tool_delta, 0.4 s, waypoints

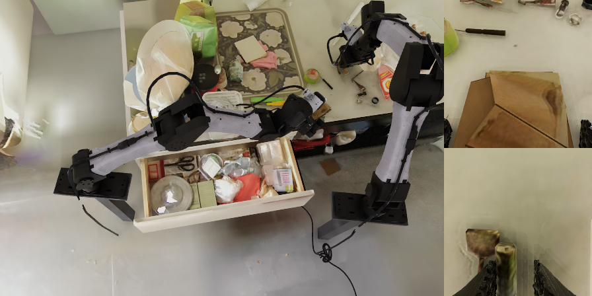R 445 883 725, -6 97 25, 96 -1 29, 27. L 307 889 540, 69 44 58, 64 1 -76, 89. Camera 1340, 2 91 41, 100 -2 0

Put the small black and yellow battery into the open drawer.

R489498507500497501499 L500500500500500500501
